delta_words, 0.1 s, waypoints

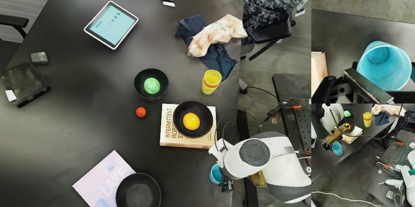R 253 898 140, 0 100 0, -7 0 -100, 80. Camera 976, 0 90 44, 100 0 0

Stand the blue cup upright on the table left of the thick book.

R left 1 away 1 tipaway 0 open 9
